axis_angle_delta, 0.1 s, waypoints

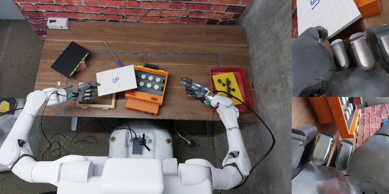R 520 -238 137, 18 98 11, -53 0 85, 91, tips -33 -105 249, -33 -214 250, -3 -137 150, 18 -140 143, 34 -152 127. L 482 244 166, 36 -93 2, -12 -6 -99, 5, tips -39 159 232, -40 170 232, -19 146 142, 0 150 132, 19 159 122. Camera 29 -29 1306, 32 0 -95, 3 -100 1

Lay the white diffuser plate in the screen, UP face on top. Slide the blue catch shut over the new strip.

right position: 0.1 -0.4 -0.2; rotation: 0.14 0.92 -0.37 6.3; gripper: 9.4; thumb: 0.0 -0.1 0.0; index: 0.0 0.1 0.0
left position: 2.2 -3.7 0.4; rotation: -0.13 -0.63 -0.77 1.7; gripper: 0.0; thumb: 0.0 0.0 0.0
